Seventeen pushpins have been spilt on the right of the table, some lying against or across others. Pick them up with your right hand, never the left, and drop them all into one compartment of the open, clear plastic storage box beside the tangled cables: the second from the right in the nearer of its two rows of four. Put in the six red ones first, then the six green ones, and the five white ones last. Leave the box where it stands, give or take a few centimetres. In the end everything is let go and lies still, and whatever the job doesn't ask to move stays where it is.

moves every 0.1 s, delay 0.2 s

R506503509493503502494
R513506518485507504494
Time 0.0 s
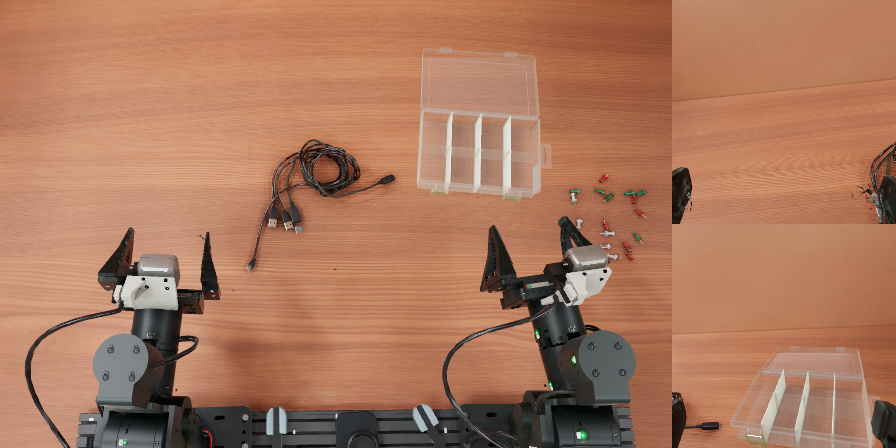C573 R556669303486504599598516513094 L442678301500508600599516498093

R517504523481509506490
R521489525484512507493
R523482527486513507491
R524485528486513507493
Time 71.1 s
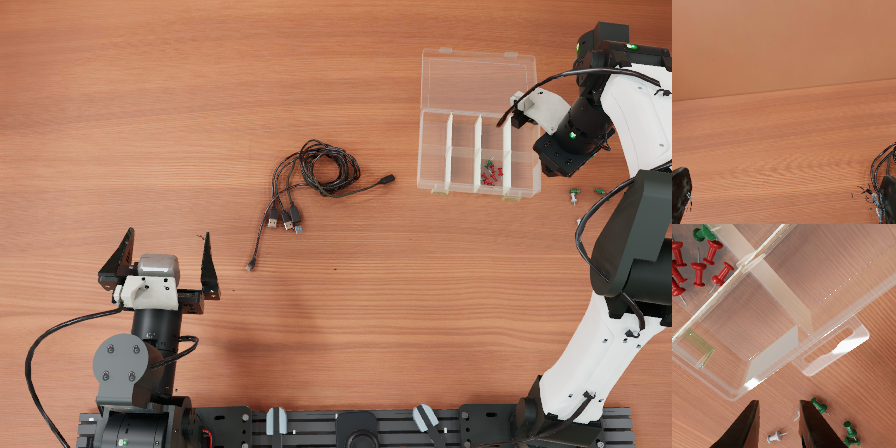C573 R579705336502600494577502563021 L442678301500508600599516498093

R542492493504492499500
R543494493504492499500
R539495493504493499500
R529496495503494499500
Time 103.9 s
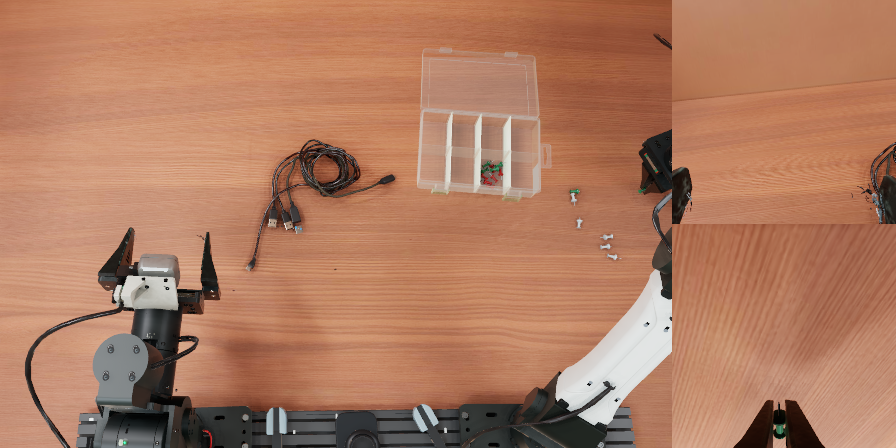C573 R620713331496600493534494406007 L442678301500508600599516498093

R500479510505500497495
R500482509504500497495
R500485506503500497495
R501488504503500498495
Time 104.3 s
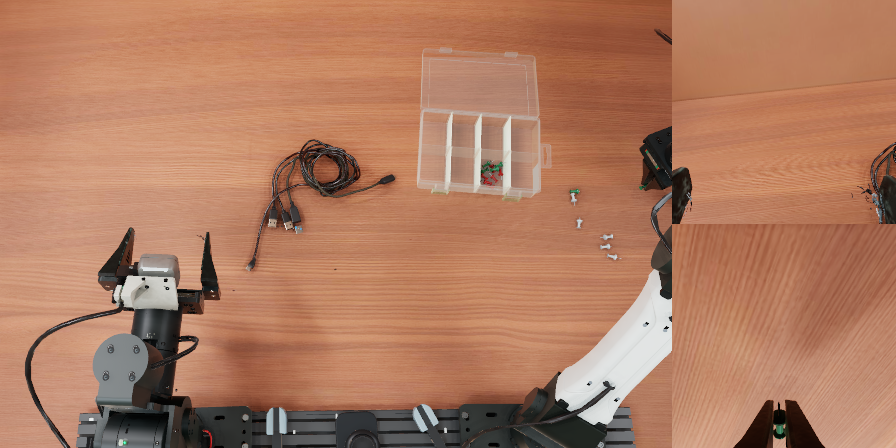C573 R620711333497600494533495406007 L442678301500508600599516498093

R501493501
R501498500
hold
R501502499
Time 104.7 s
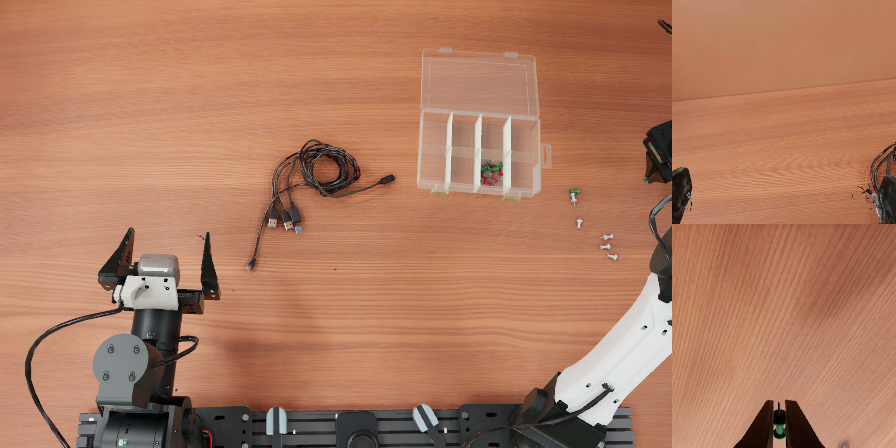C573 R620707334499600497533497406007 L442678301500508600599516498093

R501502499
R501502499
R501502499
R500502499
R500502499
R500502499
hold
R485497496499501500495
R471492494499502500495
R460488490499503500495
R455487491500504500495
R456491491500505500495
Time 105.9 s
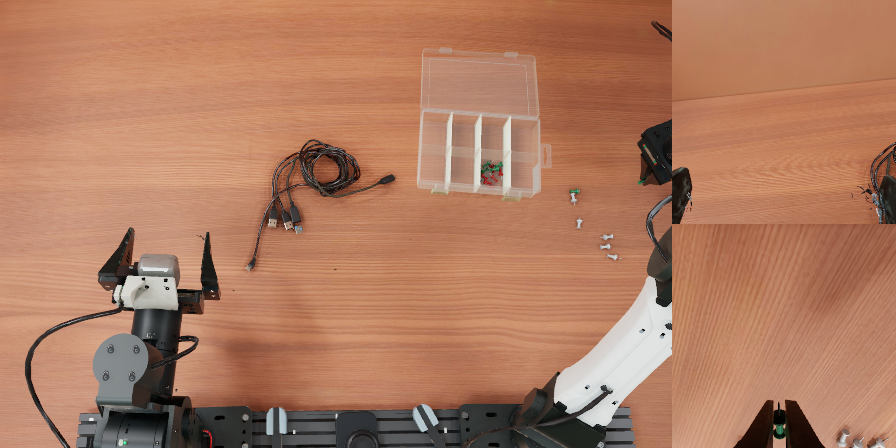C573 R616706333499600495533496406007 L442678301500508600599516498093

R458496490499506500495
R457501491499507500495
R455503491499507500495
R456503492499507500495
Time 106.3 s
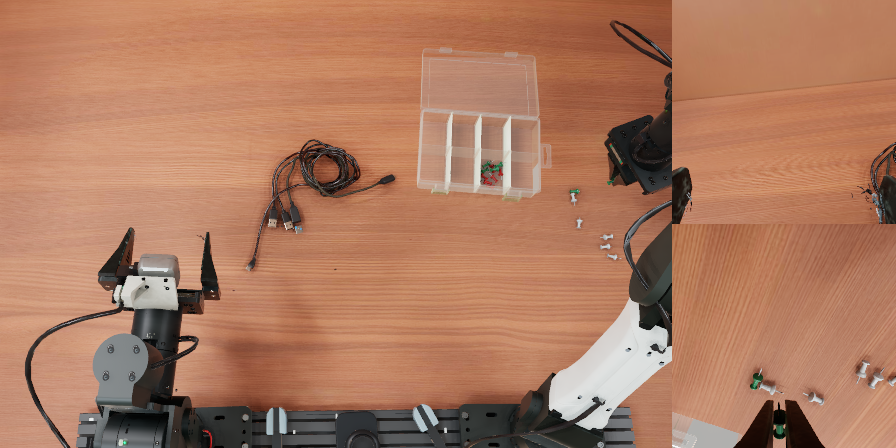C573 R602702331499600496532496405007 L442678301500508600599516498093

R456503492499508500495
R457503494500509500495
R456504496499509500495
R456504498499508500495
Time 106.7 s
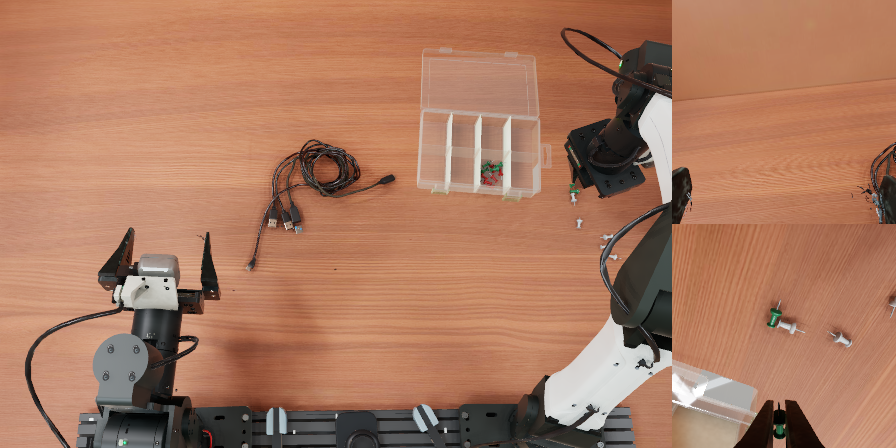C573 R587702329499600496528496404007 L442678301500508600599516498093

R457504500499508500495
R460505506499508500495
R463505514499508500495
R466505520499508500495
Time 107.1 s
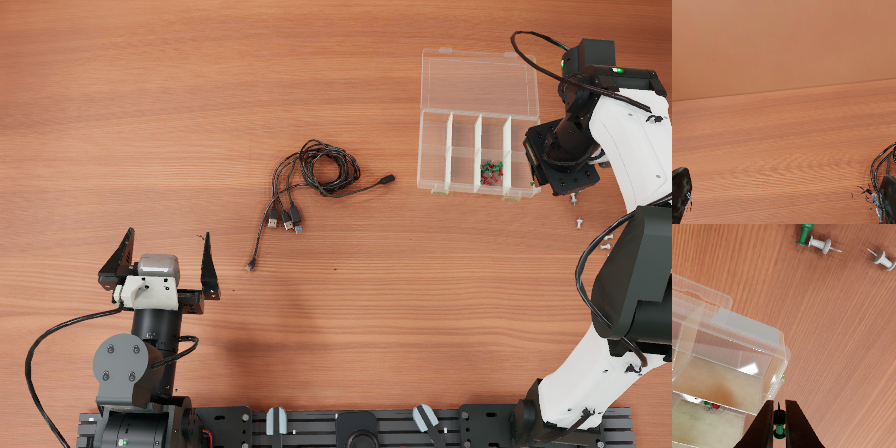C573 R572702330499600496525496403007 L442678301500508600599516498093

R476514523499508500495
R486524518497509500495
R495533510496507500495
R497536505497505500495
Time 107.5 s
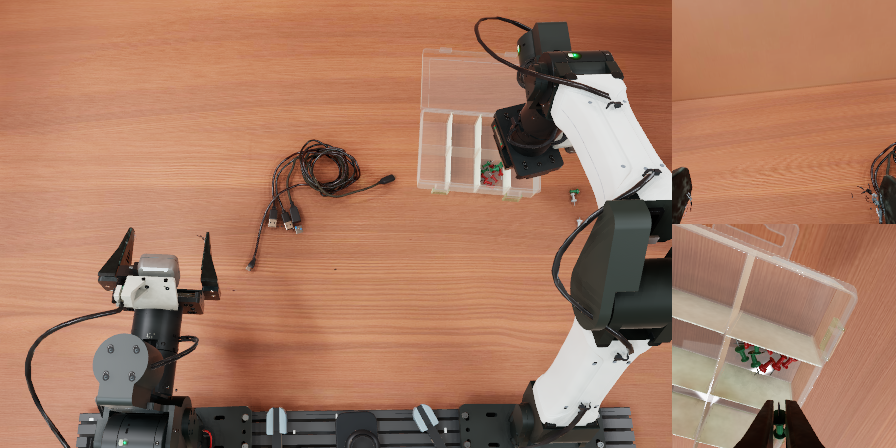C573 R562702337499600498518499402007 L442678301500508600599516498093

R497528501497502500514
R498523494495501500508
R498521491494501500500
R498521491494501500500
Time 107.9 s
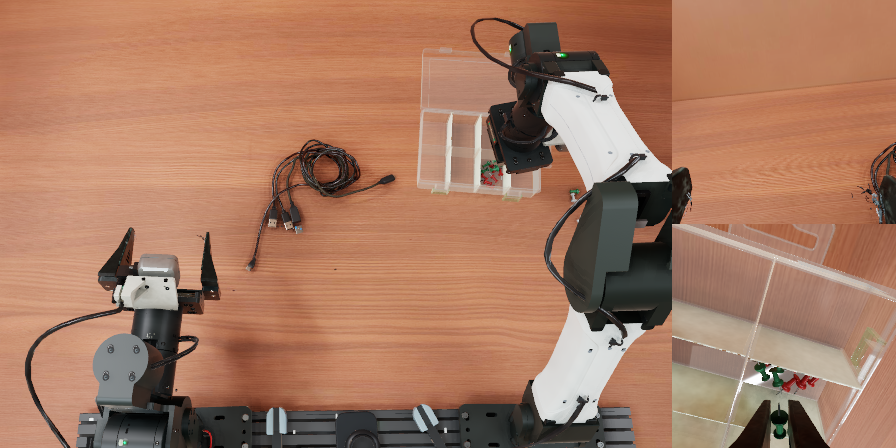C573 R562706341499600501515501401017 L442678301500508600599516498093

R498521491494501500500
R498521491494501500500
R498517492495500500500
R500488502497502500500
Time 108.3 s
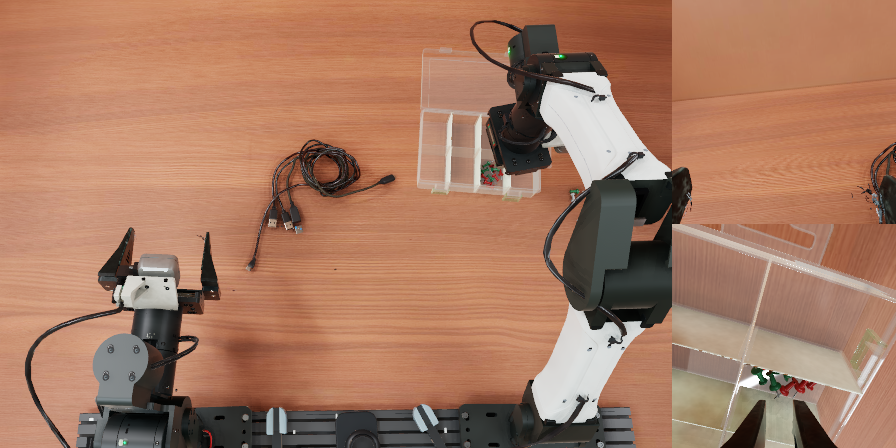C573 R562708340499600499515499401014 L442678301500508600599516498093

R502460511499504500500
R516459513503506500500
R530471511507506500500
R538484497503506500500
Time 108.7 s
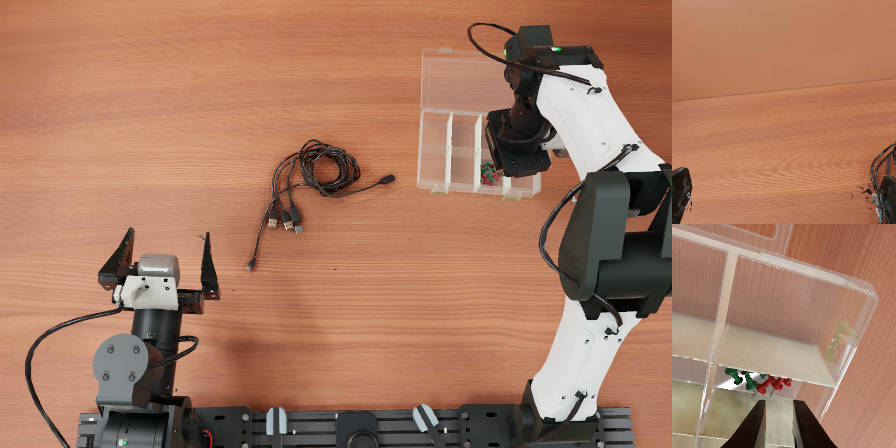C573 R562706339499600492513492401014 L442678301500508600599516498093

R545486492503505500500
R544488488503504500500
R541488488504502499500
R540487490505503499500
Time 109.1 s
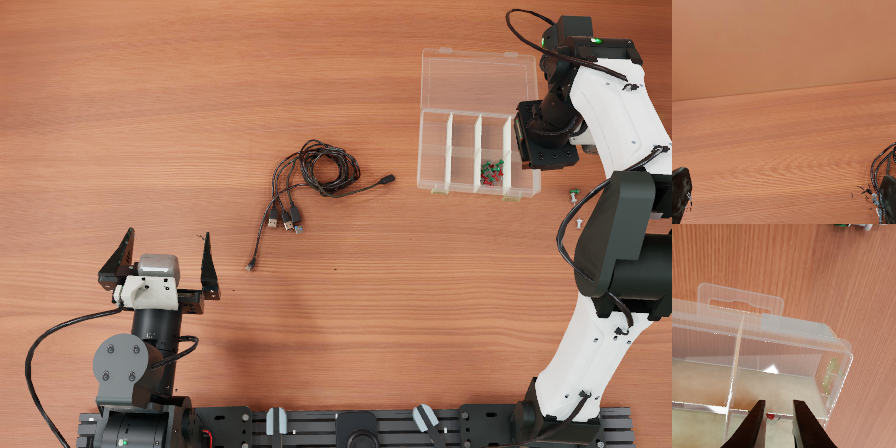C573 R574705337498600491504491400014 L442678301500508600599516498093

R540487492505503499500
R543490490504503499500
R542492490504503499500
R537492491504502499500
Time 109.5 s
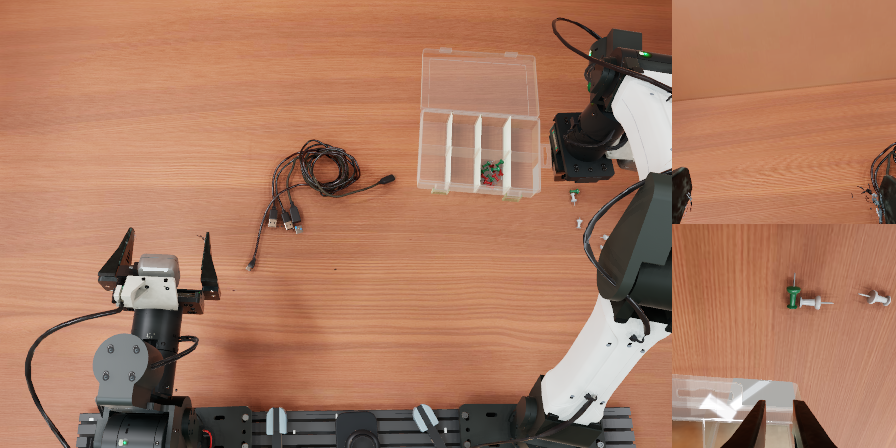C573 R587706334497600492498492400014 L442678301500508600599516498093

R528491494504500499500
R517496498504499499500
R509501501504498499500
R506504501503498499500
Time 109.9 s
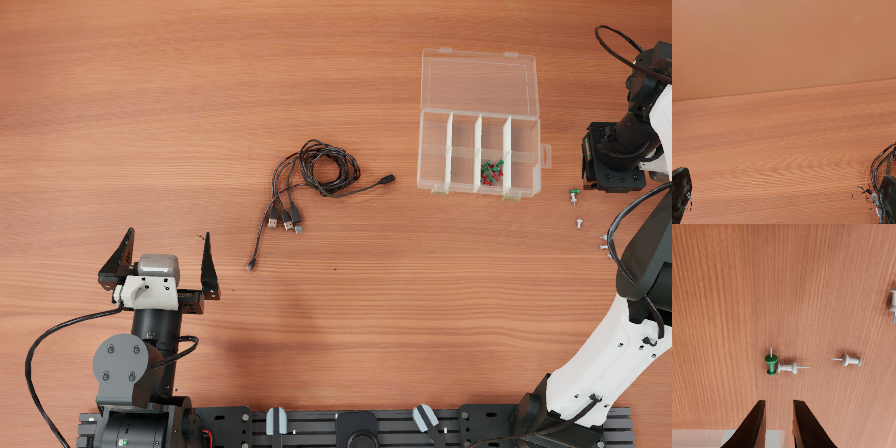C573 R596707331497600493494492400014 L442678301500508600599516498093

R505504501
R505503500
R505505500
R505506499
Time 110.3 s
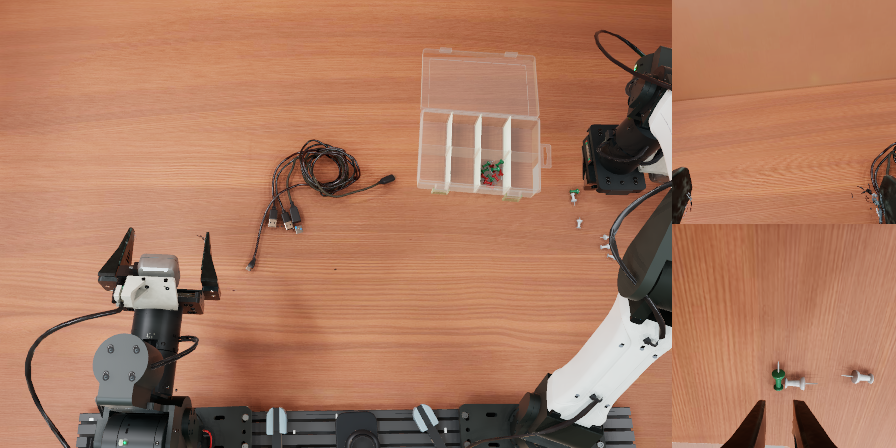C573 R596709332498600495495495400014 L442678301500508600599516498093

R504508499
R504509498
R504506498
R504503498
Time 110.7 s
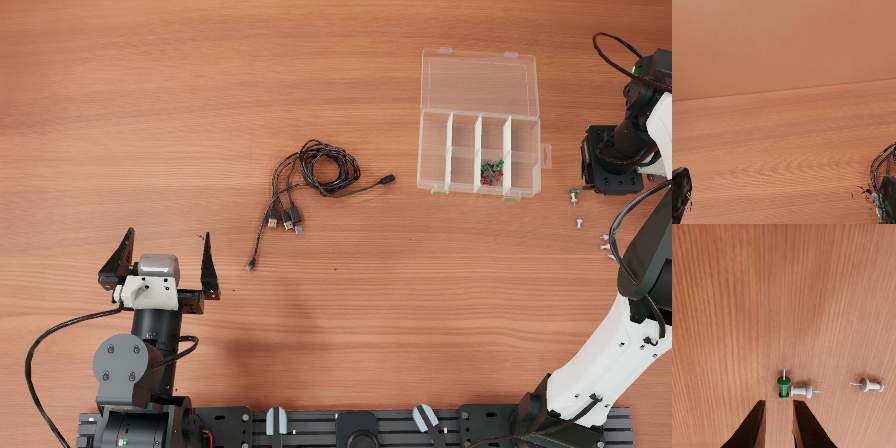C573 R597711333498600496495496400014 L442678301500508600599516498093

R504501499
R504501499
R504501498
R504501499
R503500499
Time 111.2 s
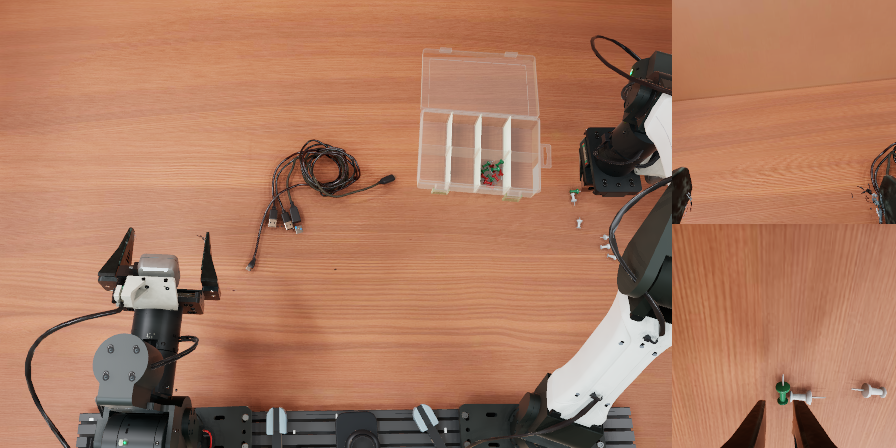C573 R597712333498600496495496400014 L442678301500508600599516498093

R502500499
hold
hold
hold
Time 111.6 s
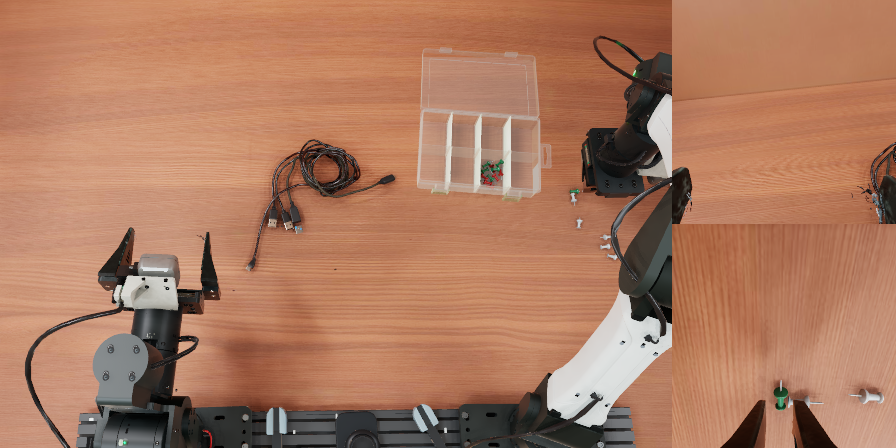C573 R597712332498600496496496400014 L442678301500508600599516498093

hold
R500504500500499500500
R499508500500498500500
R499511499500497500500
R498509498499497500500
R498508498
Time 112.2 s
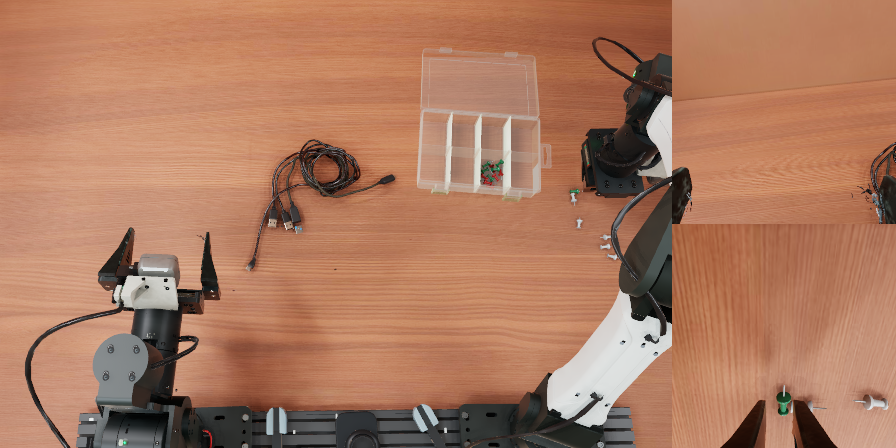C573 R598714333498600497497497400014 L442678301500508600599516498093

R499508499
R499509499
R499508499
R499505499
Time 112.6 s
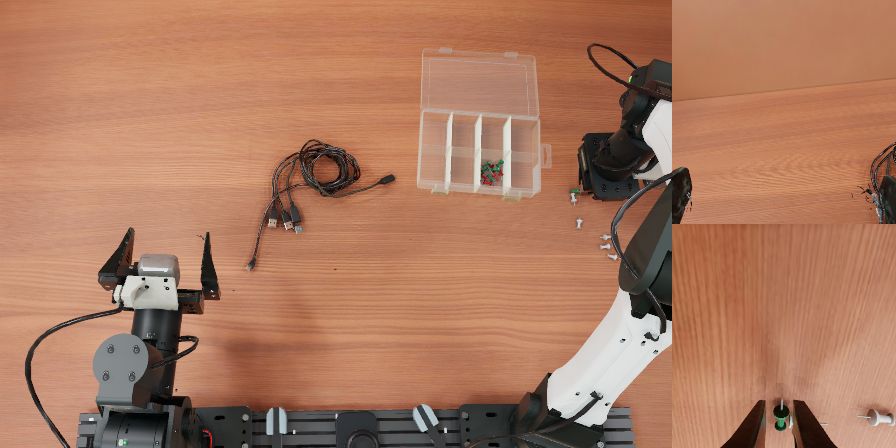C573 R598717332498600496499496400014 L442678301500508600599516498093

R499503500
hold
hold
hold
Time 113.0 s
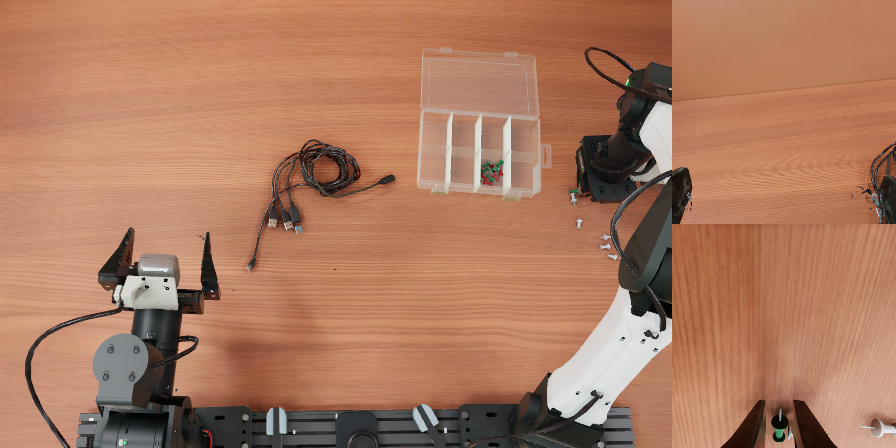C573 R598718332498600496499496400014 L442678301500508600599516498093

hold
R499501499500500500486
R499500500500500500486
R499500500500500500495
R499500500500500500495
R499500500500500500495
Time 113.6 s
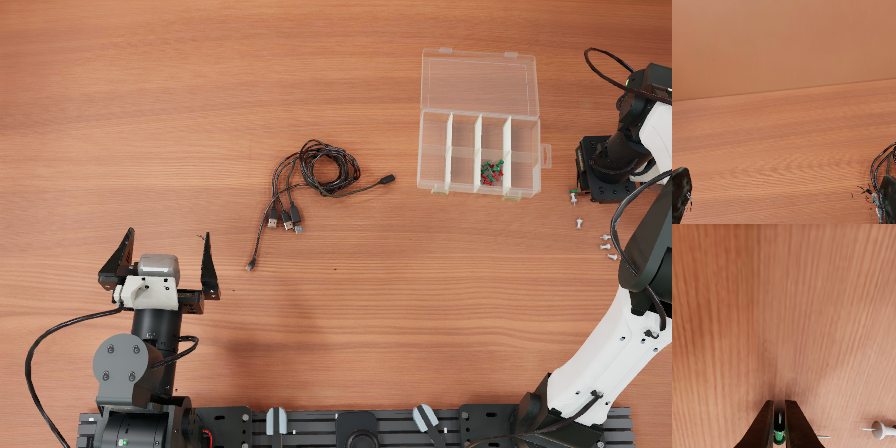C573 R598718332498600496499496400007 L442678301500508600599516498093

R503479508
R506457517
R508459522
R508472523506500498495
R503488510503500499495
R502492506
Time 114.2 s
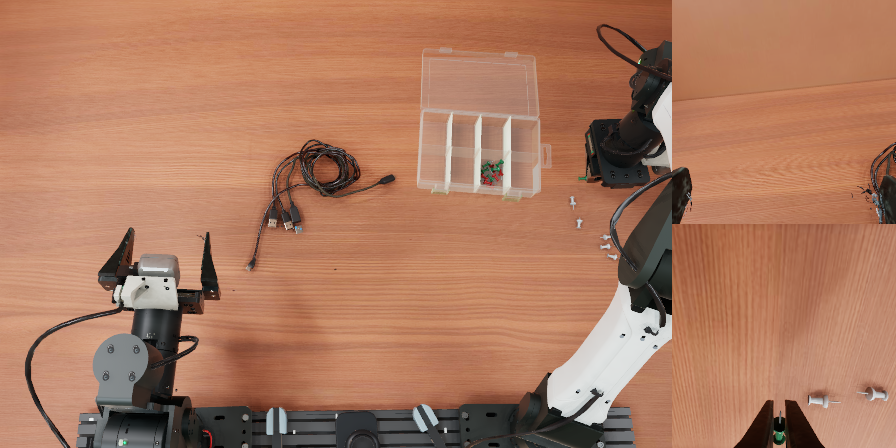C573 R599710335498600495499495400007 L442678301500508600599516498093

R502492507
R502492507
R502493506
R501496504
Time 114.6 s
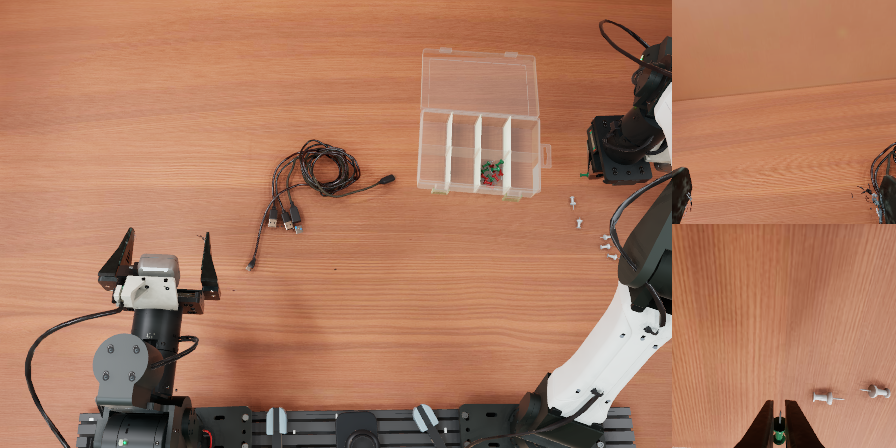C573 R599709336498600495499495400007 L442678301500508600599516498093

R500498502
hold
hold
hold
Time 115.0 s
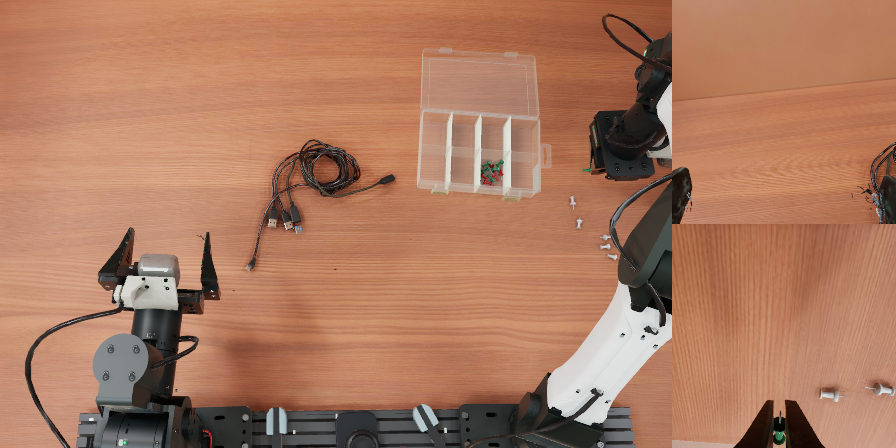C573 R599708337498600497499497400007 L442678301500508600599516498093

hold
R488493495500492500495
R476487490500485500495
R465485485500481500495
R456482481501480500495
R457481482502482499495
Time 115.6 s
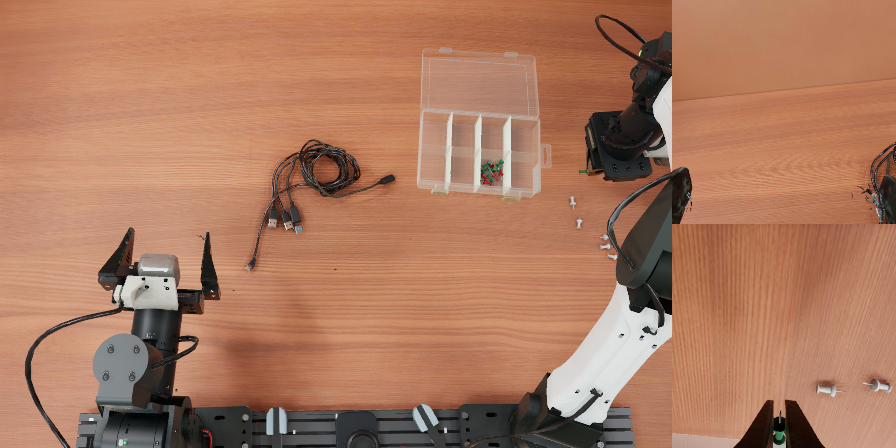C573 R595707336498600495508495400007 L442678301500508600599516498093

R458486484502481499495
R459491485502479500495
R457494490501479500495
R457494497502480500495
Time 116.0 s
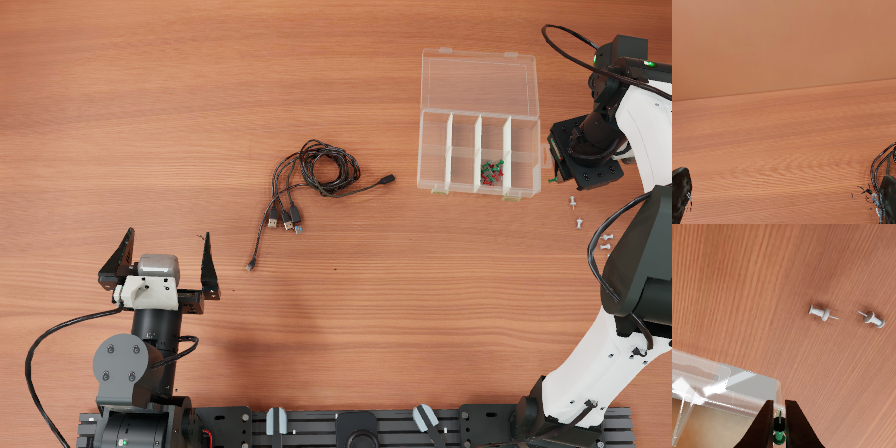C573 R580704331499600494529494404007 L442678301500508600599516498093

R457494501503482500495
R464495511503481500495
R471496521503480500495
R482502526503478500495
